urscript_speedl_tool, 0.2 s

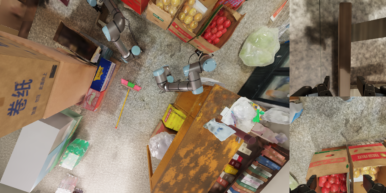R 545 926 156, 31 88 36, -77 1 63, 87. L -461 1507 736, 17 97 -19, 86 -24 -45, 56. Camera 1644, 6 97 -22, 100 -6 0

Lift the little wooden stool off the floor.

speedl(in_tool([0.000, 0.000, 0.000, 0.00, 0.00, 0.00]), a=5) # right
rq_move(0) # right
speedl(in_tool([0.000, 0.001, 0.020, 0.00, 0.00, 0.00]), a=5) # left
rq_move(93) # left
